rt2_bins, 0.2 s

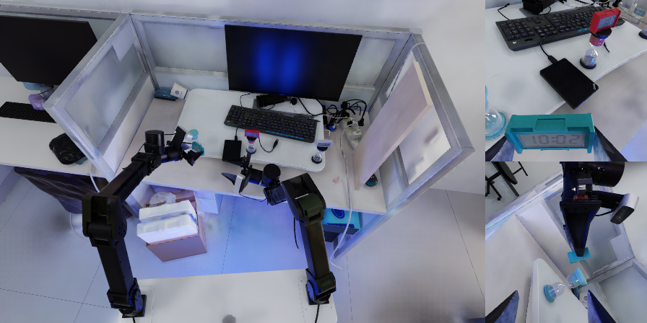R 444 -13 156, 32 94 10, 44 -24 87, 55. L 523 104 185, 52 -71 -47, -74 -65 16, 62. Camera -103 -49 989, 57 -3 -82, -6 -100 0

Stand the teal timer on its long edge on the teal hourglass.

0 113 125 136 134 145 110 94 144 134 135 129 119 149 116
